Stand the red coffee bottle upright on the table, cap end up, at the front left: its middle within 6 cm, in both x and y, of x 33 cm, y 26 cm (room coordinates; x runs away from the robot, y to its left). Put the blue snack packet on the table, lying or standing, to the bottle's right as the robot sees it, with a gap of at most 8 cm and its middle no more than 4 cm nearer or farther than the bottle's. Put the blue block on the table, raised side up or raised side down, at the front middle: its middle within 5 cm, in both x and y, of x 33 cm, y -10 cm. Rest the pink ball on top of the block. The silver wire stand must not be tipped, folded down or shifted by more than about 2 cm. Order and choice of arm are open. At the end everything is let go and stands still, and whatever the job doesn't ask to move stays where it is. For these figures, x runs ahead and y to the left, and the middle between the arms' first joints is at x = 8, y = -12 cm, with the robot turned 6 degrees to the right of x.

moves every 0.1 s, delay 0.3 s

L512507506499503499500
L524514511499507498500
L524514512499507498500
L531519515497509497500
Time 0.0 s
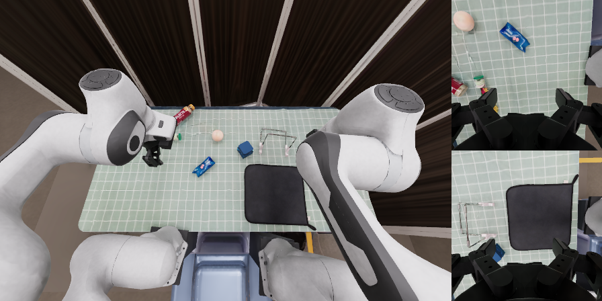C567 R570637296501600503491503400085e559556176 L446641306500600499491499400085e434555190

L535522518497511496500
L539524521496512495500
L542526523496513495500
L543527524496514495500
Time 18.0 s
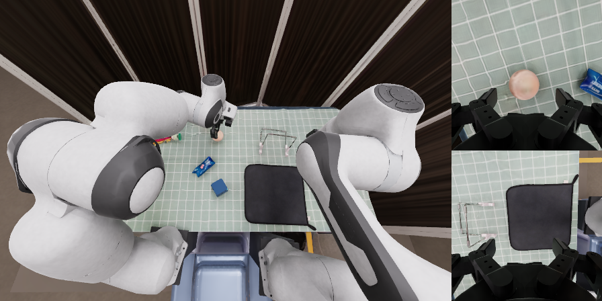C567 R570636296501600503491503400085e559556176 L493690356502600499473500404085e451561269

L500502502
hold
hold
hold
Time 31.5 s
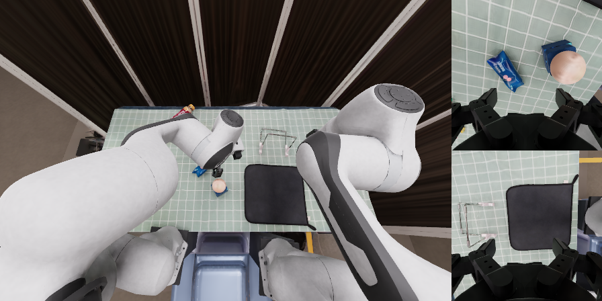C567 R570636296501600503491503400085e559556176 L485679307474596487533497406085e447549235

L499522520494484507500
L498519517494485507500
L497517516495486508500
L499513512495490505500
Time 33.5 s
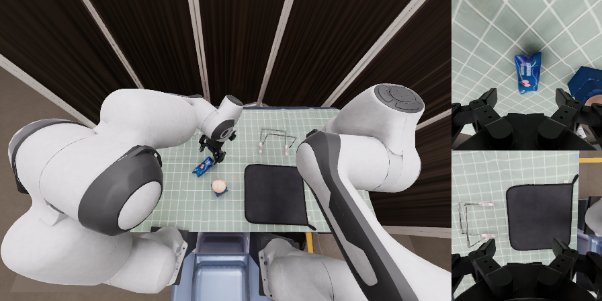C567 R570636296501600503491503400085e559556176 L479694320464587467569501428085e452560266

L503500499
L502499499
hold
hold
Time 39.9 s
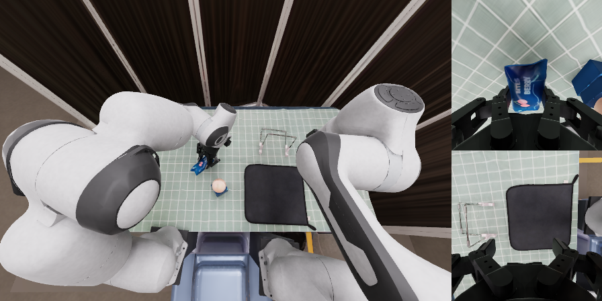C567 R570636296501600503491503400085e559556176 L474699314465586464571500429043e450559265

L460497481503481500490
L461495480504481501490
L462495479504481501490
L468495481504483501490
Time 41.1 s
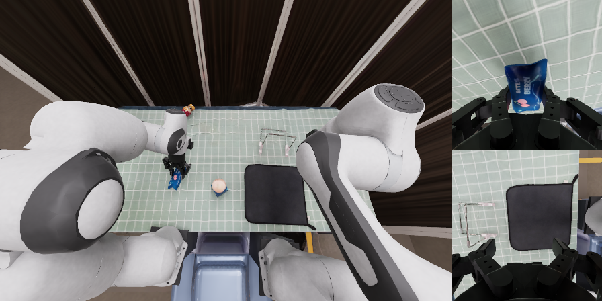C567 R570636296501600503491503400085e559556176 L441700297488585448597498475043e439553255

L472506485504484502490
L480505489503488502490
L486507493503492501490
L491509496503494501490
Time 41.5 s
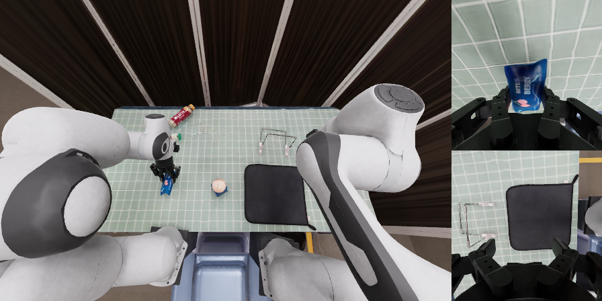C567 R570636296501600503491503400085e559556176 L431701291497585448600499492043e436552253

L493511497503496501490
L493512498503497501490
L493513498502497501490
L494511500502498501490
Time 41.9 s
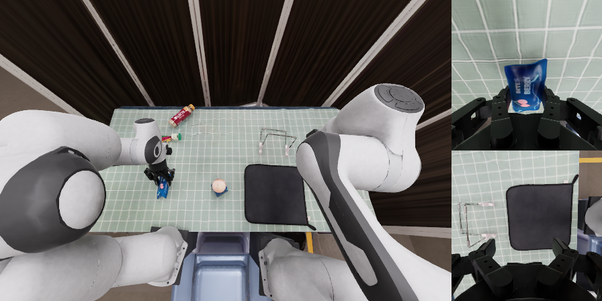C567 R570636296501600503491503400085e559556176 L427703288500586448600499498043e434552253

L495511501
L496512502
L496513502
L496511502
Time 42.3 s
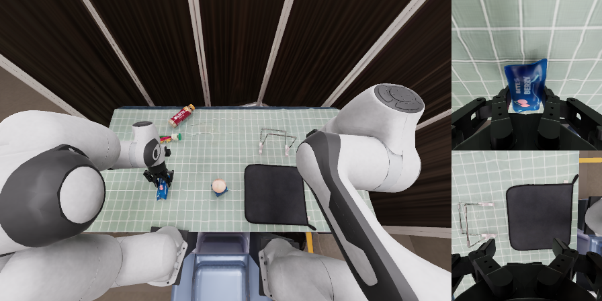C567 R570636296501600503491503400085e559556176 L426705288501586449600499499043e433552254

L496510502
L496508502
L496506503501499502530
L496505503501499502530
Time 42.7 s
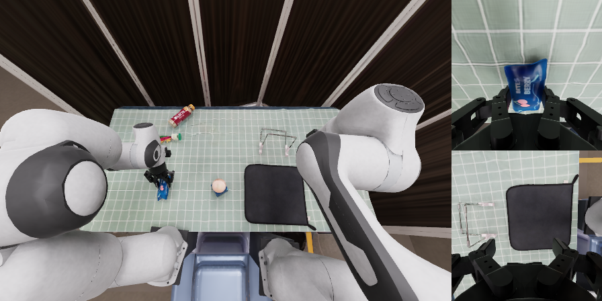C567 R570636296501600503491503400085e559556176 L426707287501586449600499499043e433553255

L496505503501499502530
L496505504501499502522
L496504503501499502514
L497503502500500501506
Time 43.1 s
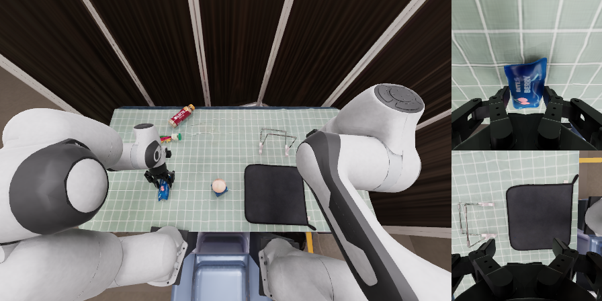C567 R570636296501600503491503400085e559556176 L426708287501586449600499500054e433553256

L498502502
L499501502
L500500502
L500499502
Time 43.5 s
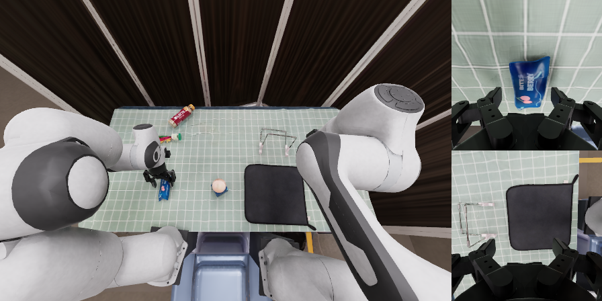C567 R570636296501600503491503400085e559556176 L425709287501587450600499501072e433554257

hold
hold
hold
hold
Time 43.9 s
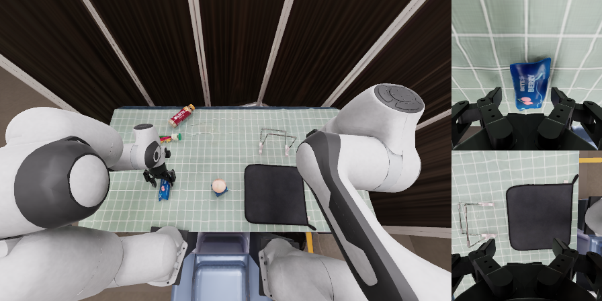C567 R570636296501600503491503400085e559556176 L425709288500587450600500500072e433554258

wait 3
L500484499500501500513
L500468499500502500513
L502450510502505500510
L504436522504508499500
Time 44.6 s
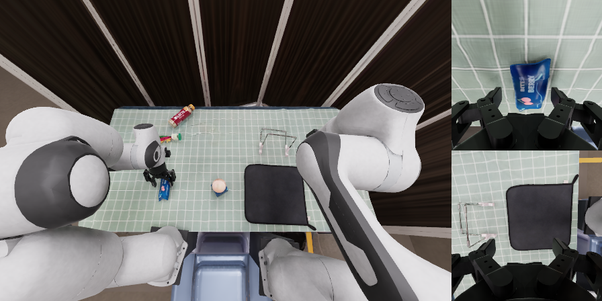C567 R570636296501600503491503400085e559556176 L425709288500587450600500500075e433553256

L507444534506510498500
L509458540506511498500
L510473542504511497500
L510486542502511497500
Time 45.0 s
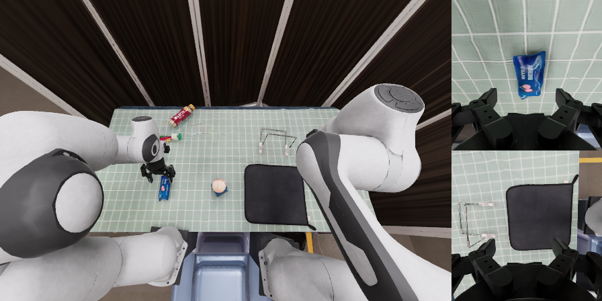C567 R570637296501600503491503400085e559556176 L426697294497587451600500495085e434551250

L510493544501511497500
L509497546501511497500
L507500533499509498500
L507500534499508498500
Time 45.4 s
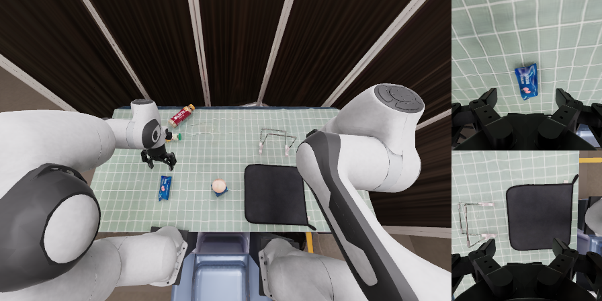C567 R570637296501600503491503400085e559556176 L428689307494590457599500486085e436550247

L507499537500509498500
L508497543501510497500
L507497533500508498500
L507497535500508498500
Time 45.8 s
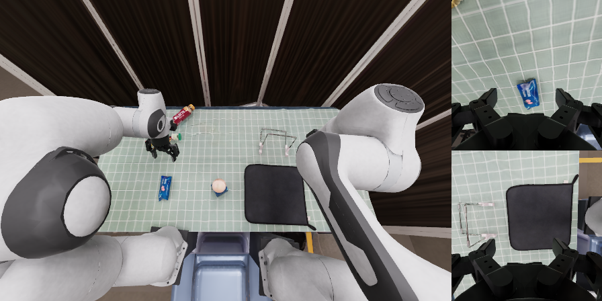C567 R570637296501600503491503400085e559556176 L430689318492591459598500479085e436552254

L508497538500509498500
L509497544500510497500
L508498533500508498500
L508498535500508498500
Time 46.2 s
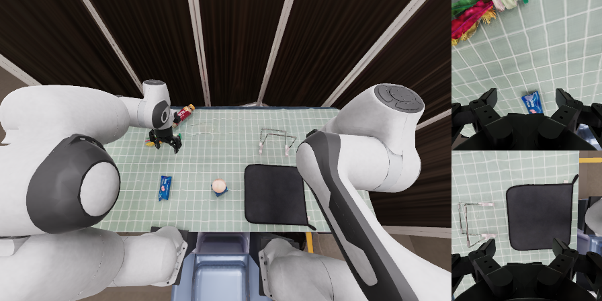C567 R570637296501600503491503400085e559556176 L432688329489592462596500472085e437555260

L508498538500509498500
L509496545500510497500
L508497535500508497500
L508497537500508497500
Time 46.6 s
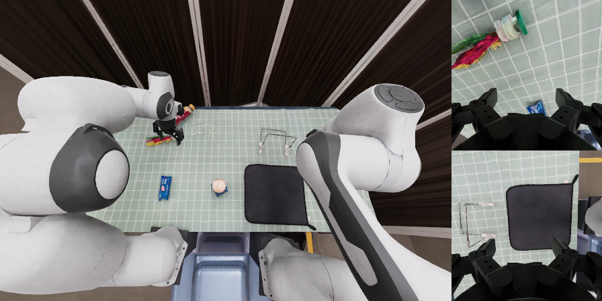C567 R570637296501600503491503400085e559556176 L434688340487593465594500466085e437558266

L508498539500509498500
L509496545500510498500
L508497535500508498500
L509497537500508497500
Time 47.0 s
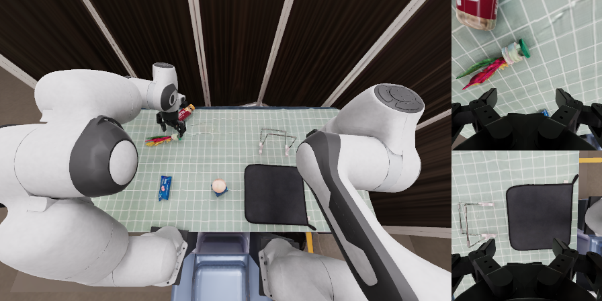C567 R570637296501600503491503400085e559556176 L435687351486594468591500459085e438562272

L509497540500509497500
L509496546501510497500
L508496536500508498500
L509497538500508498500
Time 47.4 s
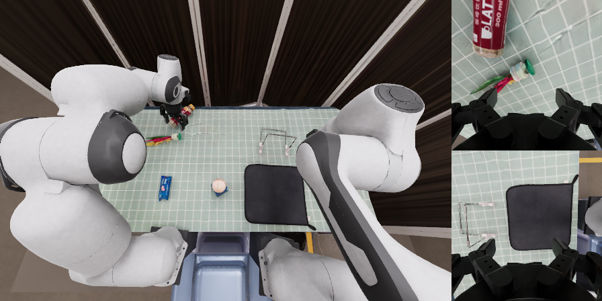C567 R570637296501600503491503400085e559556176 L437687362485594471588500453085e439566277

L509497541500509498500
L510496547501510497500
L508496537501508497500
L508498538501508497500
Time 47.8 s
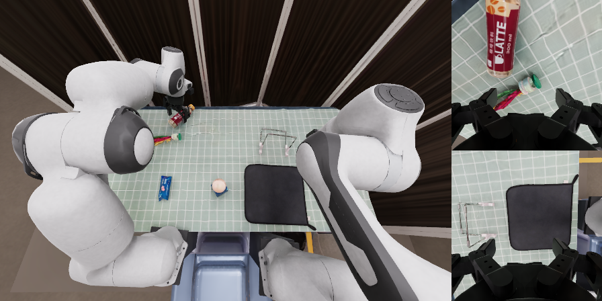C567 R570637296501600503491503400085e559556176 L439686373483595474585501447085e440571283

L507499537500508497500
L508499537500509497500
L508499535500508498500
L506499527500506498500
